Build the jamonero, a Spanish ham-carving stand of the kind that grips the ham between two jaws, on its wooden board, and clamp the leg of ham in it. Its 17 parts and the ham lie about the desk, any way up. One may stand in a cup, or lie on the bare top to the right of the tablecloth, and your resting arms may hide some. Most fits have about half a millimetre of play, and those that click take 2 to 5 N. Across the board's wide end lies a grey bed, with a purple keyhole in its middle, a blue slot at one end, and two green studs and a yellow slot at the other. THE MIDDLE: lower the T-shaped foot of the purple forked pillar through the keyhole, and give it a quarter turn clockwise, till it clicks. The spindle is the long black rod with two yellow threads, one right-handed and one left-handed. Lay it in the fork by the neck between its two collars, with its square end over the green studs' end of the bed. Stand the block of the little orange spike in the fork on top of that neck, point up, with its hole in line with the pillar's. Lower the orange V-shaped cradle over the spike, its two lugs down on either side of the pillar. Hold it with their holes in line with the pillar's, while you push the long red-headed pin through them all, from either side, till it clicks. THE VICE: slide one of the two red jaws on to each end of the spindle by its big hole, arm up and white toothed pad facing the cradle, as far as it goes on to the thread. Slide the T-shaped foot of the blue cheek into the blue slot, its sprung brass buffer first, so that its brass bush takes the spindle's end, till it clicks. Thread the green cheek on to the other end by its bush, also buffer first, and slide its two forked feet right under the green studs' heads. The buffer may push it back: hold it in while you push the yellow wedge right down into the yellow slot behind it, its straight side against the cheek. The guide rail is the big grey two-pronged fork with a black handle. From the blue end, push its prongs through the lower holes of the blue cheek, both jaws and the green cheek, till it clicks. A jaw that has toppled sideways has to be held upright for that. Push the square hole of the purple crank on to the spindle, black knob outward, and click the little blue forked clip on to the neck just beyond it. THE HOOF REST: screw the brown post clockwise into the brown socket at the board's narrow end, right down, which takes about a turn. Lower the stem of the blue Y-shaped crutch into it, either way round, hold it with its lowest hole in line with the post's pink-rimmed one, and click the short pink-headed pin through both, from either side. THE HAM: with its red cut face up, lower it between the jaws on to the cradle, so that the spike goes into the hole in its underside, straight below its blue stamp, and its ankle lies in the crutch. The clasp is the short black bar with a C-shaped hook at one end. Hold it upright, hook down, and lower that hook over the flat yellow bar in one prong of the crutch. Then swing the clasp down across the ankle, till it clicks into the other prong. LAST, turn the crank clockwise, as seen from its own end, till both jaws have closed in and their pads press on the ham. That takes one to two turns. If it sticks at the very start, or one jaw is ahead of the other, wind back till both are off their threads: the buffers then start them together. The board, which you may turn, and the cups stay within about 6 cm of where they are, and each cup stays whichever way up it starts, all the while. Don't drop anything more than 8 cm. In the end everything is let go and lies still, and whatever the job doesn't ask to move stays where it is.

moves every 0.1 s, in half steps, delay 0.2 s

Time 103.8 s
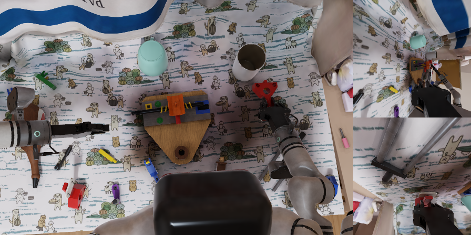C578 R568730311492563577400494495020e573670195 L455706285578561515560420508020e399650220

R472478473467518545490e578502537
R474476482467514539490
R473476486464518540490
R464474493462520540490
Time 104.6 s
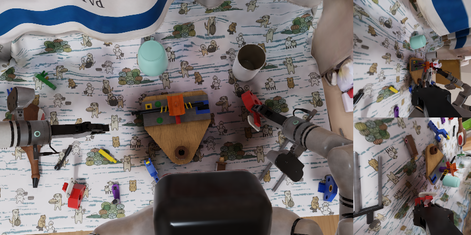C578 R556721301463581545433443547020e592673216 L455706285578561515560420508020e399650220

R457480514454522526490
R456482516453524524490
R453484517452524521490
R452488517451524518490
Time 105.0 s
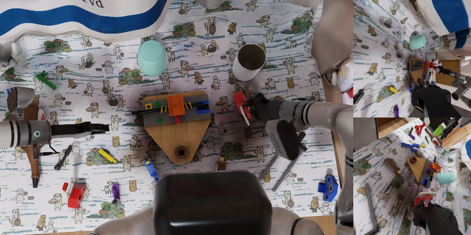C578 R549718303452584525456453576020e594673236 L455706285578561515560420508020e399650220

R449490518450524516490
R447496517448522513490
R445500518449522511490
R445504510468514506490
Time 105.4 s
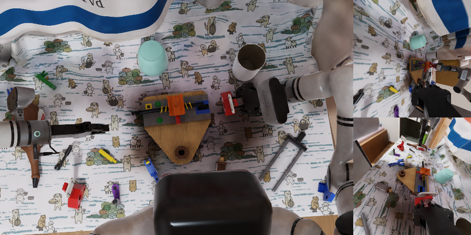C578 R539716306443582503478481596020e590669254 L455706285578561515560420508020e399650220

R446508504489504502490
R465508496
R485504499e504496501
Re512494502
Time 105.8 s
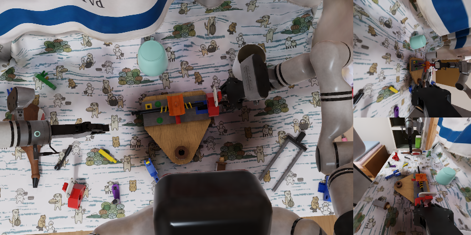C578 R528717307439579492487499599020e585666263 L455706285578561515560420508020e399650220

R505498504
R506500502
hold
hold
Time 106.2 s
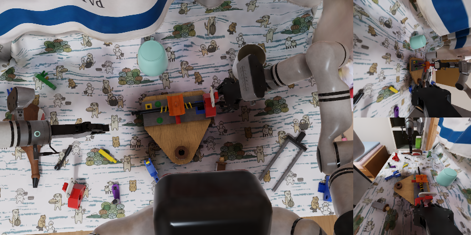C578 R527718307439579492487499599020e585665263 L455706285578561515560420508020e399650220

hold
R499500502
R497500501
R494500500
R491500501
R491500501
R491498501
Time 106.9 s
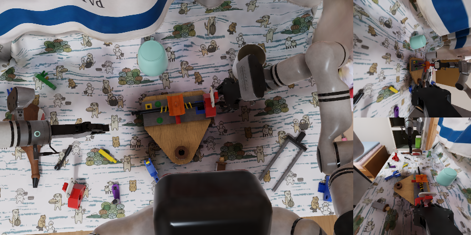C578 R527718307439579492487500599020e585665263 L455706285578561515560420508020e399650220

R492500499
R492500499
R492500499
R491500501
